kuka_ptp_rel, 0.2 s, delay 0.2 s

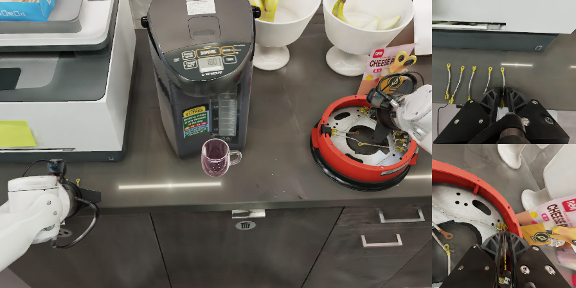R joints 18 -45 -55 -60 67 8 20, 659 -399 55, 66 7 -75, 66 -53 53, 0. L joints 10 -20 8 -108 -119 27 46, 484 299 11, 53 2 -85, 4 -100 0, 12. Camera 17 12 869, 57 -3 -82, -6 -100 0

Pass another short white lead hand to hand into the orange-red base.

R: PTP_REL {A1 0.27, A2 0.06, A3 -0.06, A4 -0.64, A5 -0.13, A6 0.56, A7 -0.48}
R: GRIP(15.1)
L: PTP_REL {A1 -0.04, A2 0.00, A3 -0.06, A4 -0.01, A5 -0.05, A6 -0.17, A7 0.14}
L: GRIP(0.0)
